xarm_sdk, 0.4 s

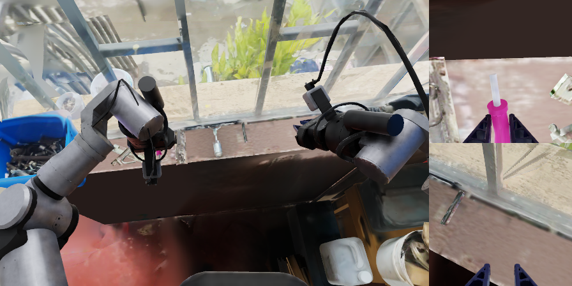R 499 -204 146, 56 36 -75, 53 -85 0, 21. L 473 174 40, 3 0 -100, -11 99 -1, 16. Camera 151 0 850, 39 2 -92, 0 -100 -2
right.set_servo_cartesian([498.9, -204.2, 145.9, -179.8, -41.8, 32.0])
right.set_gripper_position(171)
left.set_servo_cartesian([472.9, 174.2, 40.5, -179.7, 2.0, -173.8])
left.set_gripper_position(132)

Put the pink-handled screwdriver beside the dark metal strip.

right.set_gripper_position(178)
left.set_servo_cartesian([475.2, 150.6, 44.0, -181.3, 4.3, -191.6])
left.set_gripper_position(107)
